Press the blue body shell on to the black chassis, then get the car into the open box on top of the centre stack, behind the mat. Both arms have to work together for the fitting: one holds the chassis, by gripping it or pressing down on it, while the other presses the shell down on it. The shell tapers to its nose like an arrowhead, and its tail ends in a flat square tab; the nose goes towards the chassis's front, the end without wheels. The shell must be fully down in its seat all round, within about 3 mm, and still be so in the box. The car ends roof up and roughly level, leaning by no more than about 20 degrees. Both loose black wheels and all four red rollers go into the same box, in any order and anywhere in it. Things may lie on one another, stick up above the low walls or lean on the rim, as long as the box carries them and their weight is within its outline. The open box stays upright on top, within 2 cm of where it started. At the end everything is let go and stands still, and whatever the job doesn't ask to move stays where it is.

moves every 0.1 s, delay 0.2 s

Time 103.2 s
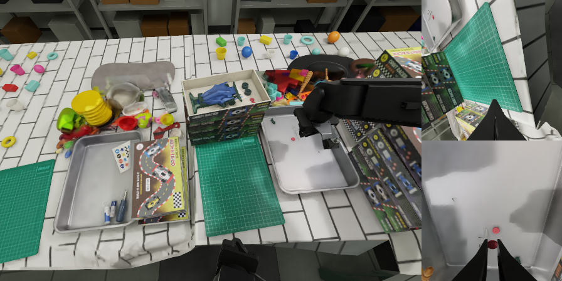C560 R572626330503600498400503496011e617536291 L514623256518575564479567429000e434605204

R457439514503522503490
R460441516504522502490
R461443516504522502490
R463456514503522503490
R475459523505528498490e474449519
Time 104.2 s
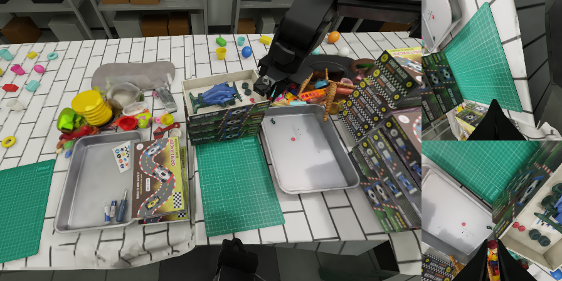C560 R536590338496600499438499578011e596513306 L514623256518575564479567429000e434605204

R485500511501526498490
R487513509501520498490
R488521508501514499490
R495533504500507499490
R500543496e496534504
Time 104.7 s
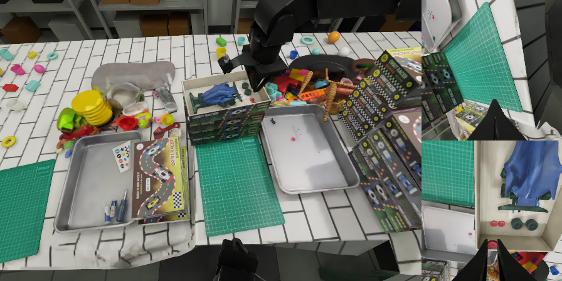C560 R528593345499600502476498597011e585508310 L514623256518574564479567429000e434605204

R503530497e500526502
R500513500
R499499505502501501514
R500496506502501500512
R500496503501500500510
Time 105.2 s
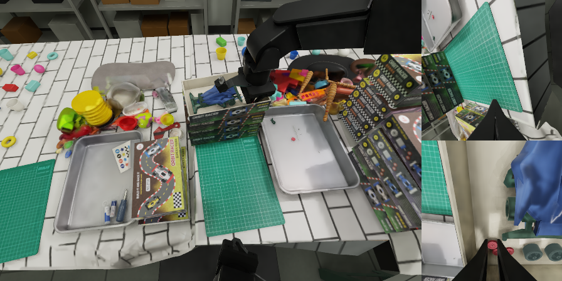C560 R529607343500600499478501597012e583517312 L514623256518575564479567429000e434605204

R499496503
R499496503
R499495503
R499497502
R499497502
R499497502
R500497502
R500497502
hold
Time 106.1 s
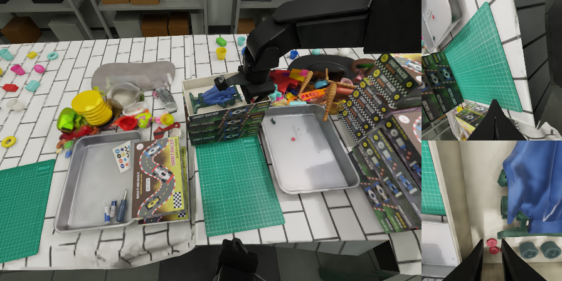C560 R528606344500600500478500598022e583517312 L514623256518574564479567429000e434605204

hold
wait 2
R500485500
R500469500
R515456497
R530456491
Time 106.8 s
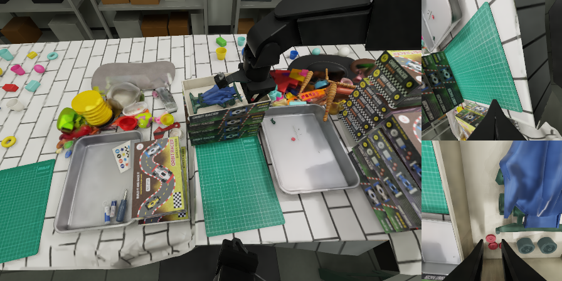C560 R528601344501600500479501598022e586514310 L514623256518574564479567429000e434605204

R555482484500500500510
R564506481499501500510
R558533476497500500507e550527476
R549551476e540539480
R539562474495501502500
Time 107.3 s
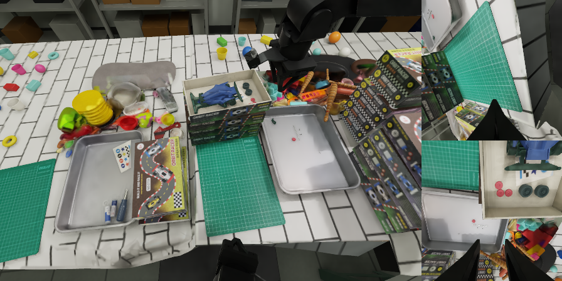C560 R551591343502600505478496597031e601509303 L514623256518574564479567429000e434605205

R540559477497500501500
R537554483
R534556484497502500500
R522555489497503499500
R512552491497503499500
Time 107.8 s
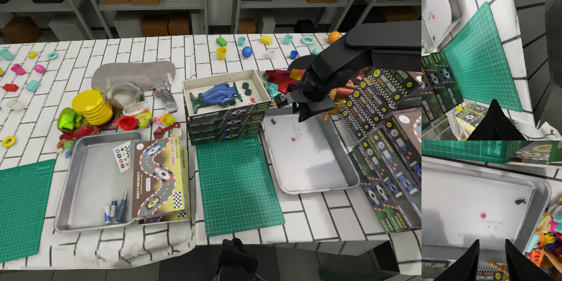C560 R567618335499600503475497597032e612524297 L514623256518574564479567429000e434605204

R506539494
R500529494e494522500
R501518495e498515498
R502513494
R502508494
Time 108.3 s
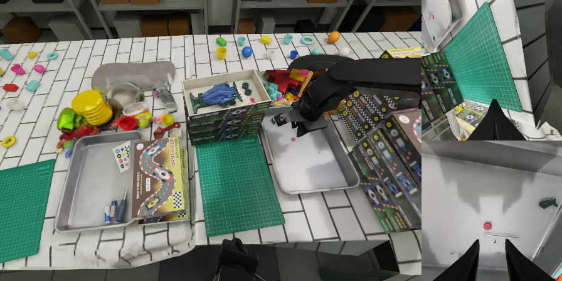C560 R570633335500600501478499598032e611534297 L514623256518575564479567429000e434605204

R501506495
R500506494
R500506494
R500506494
R500505495
R500503497
hold
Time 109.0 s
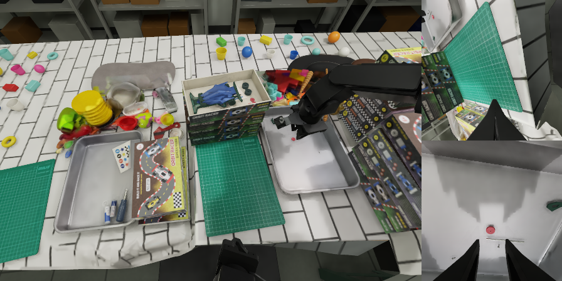C560 R571635333500600500478500598032e611536296 L514623256518574564479567429000e434605204

hold
R500506499
R500512499
R500514499
R501512499
R503508500
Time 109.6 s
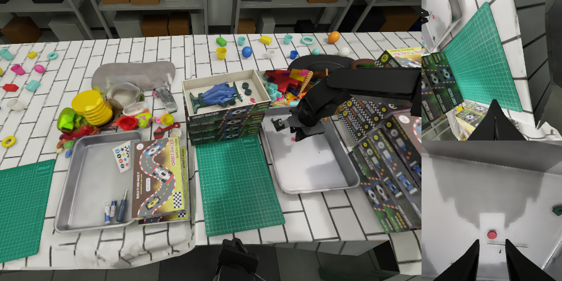C560 R570638333500600500478500597032e610537297 L514623256518574564479567429000e434605204

R503506501
R502505500
R502504500
R502502499
R502502499
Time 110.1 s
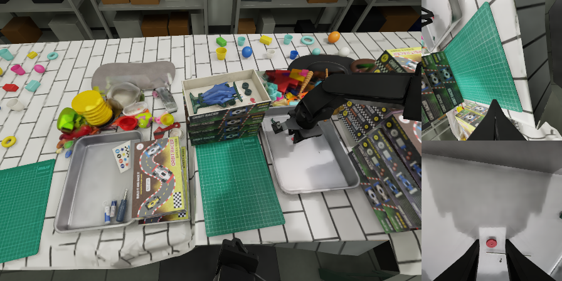C560 R570641333500600500478500598032e609539297 L514623256518574564479567429000e434605204

R502501499
R502501499
R502501499
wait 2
R501500500500500500475
R501500500500500500475
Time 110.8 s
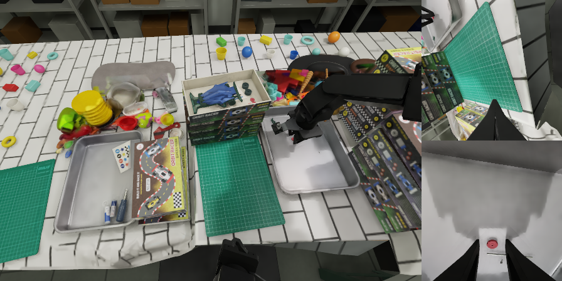C560 R571641333500600500478500598032e608539297 L514623256518574564479567429000e434605204

R501500500500500500487
hold
hold
hold
R500484500
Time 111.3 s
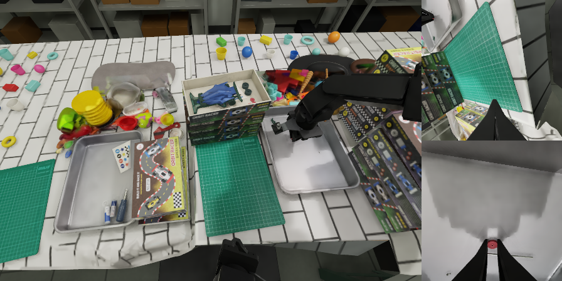C560 R571641333500600500478500598011e609538297 L514623256518575564479567429000e434605204

R499469500
R484448503
R474434509503499502490
R462430509504497503490
R460432505503497503490
R462434503502497502490e498473503
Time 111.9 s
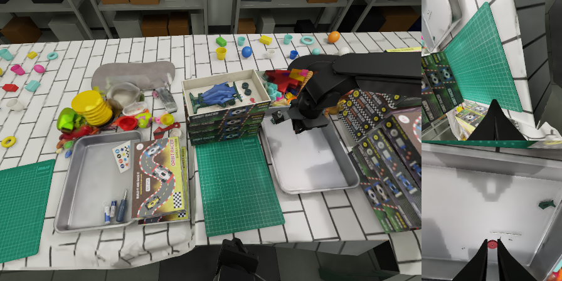C560 R565621333502600498480502598011e611529297 L514623256518574564479567429000e434605204

R462434504502497502490e495473505
R454441510503497503490
R448446517503496502490
R442465527502496501490
R443483539503498500490
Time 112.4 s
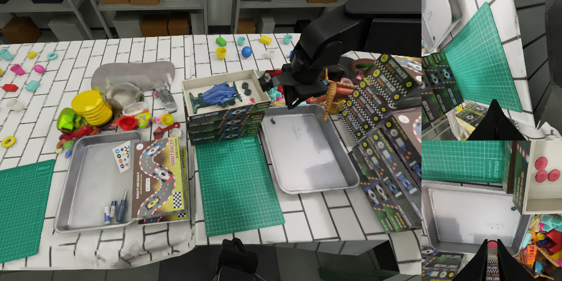C560 R547594335500600498479502598011e605518301 L514623256518574564479567429000e434605204

R456507536
R469522528
R488536514
R498542504
R500526499
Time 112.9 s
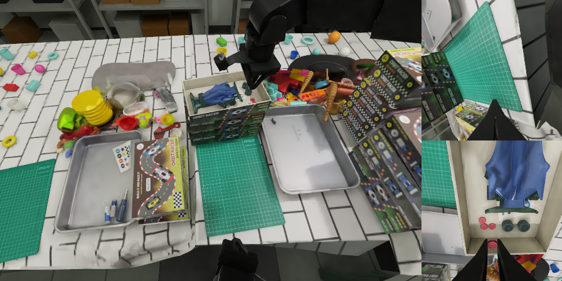C560 R527598348501600501477499597011e586518311 L514623256518574564479567429000e434605204

R499511500
R497500502501500501514
R497497503501499501512
R496497502500499501510
R497497502
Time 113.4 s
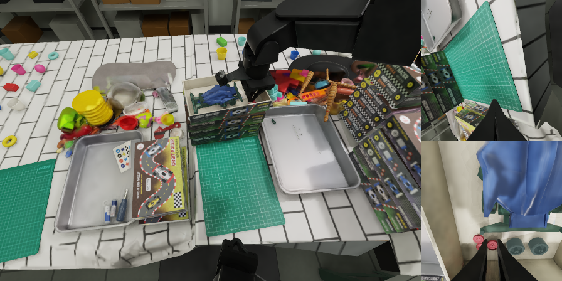C560 R529606348501600500478500598021e585524311 L514623256518575564479567429000e434605204

R496497502
R495497501
R496497501
R497498501
hold
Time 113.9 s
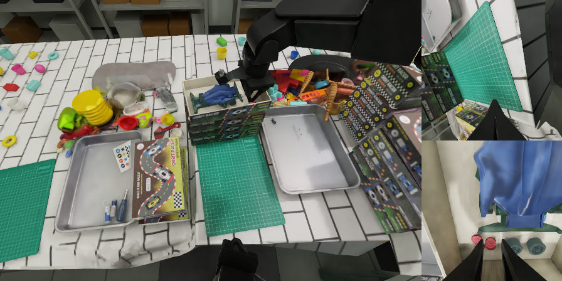C560 R528606348500600500477500597022e584524311 L514623256518574564479567429000e434605204

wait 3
R500487500
R500474500
R502456498
R502446493
R509451479502499500518
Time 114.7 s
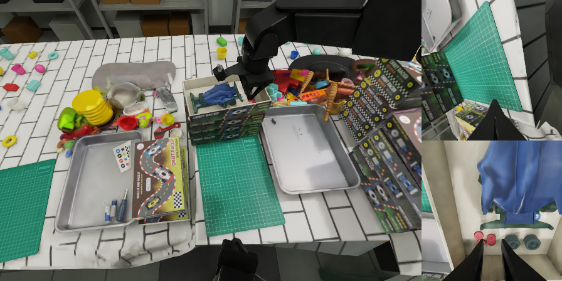C560 R527598348500600498478502598022e586520311 L514623256518574564479567429000e434605204

R512459466501499500518
R508478470500497500511
R504493485500497500500
R502501495
R502501497
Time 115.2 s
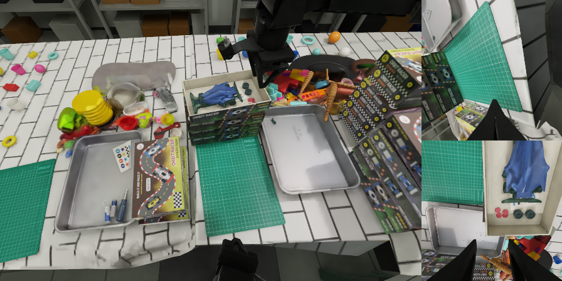C560 R530582339499600500478499598039e594509307 L514623256518574564478567429000e434605205

R502501497
R503501497
R502501497
R501501498
hold
hold
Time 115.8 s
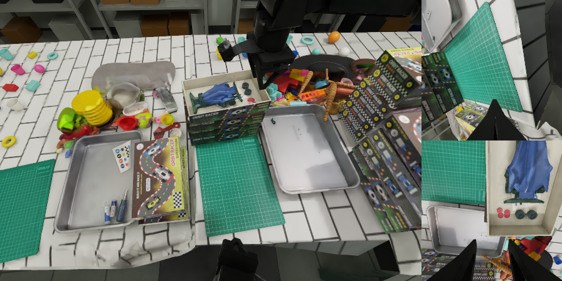C560 R530582339500600500477500597039e594509307 L514623256518574564479567429000e434605204

hold
hold
hold
hold
hold
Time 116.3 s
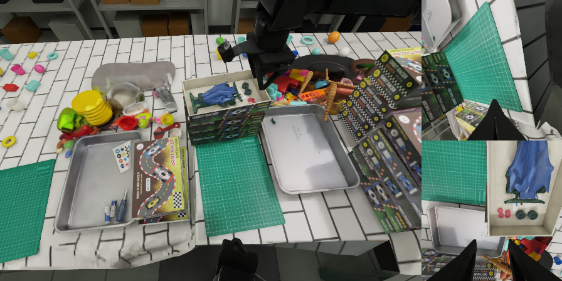C560 R530582338500600500477500597039e594509307 L514623256518574564479567429000e434605204

hold
hold
hold
hold
hold
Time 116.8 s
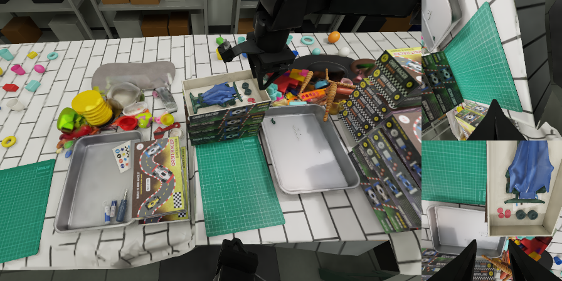C560 R530582338500600500477500597039e594509307 L514623256518574564479567429000e434605204

hold
hold
hold
hold
hold
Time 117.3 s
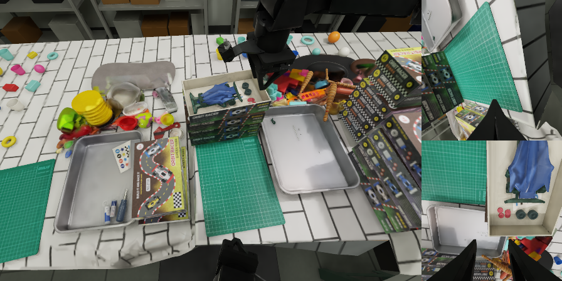C560 R530582338500600500477500597039e594509307 L514623256518574564479567429000e434605204

done
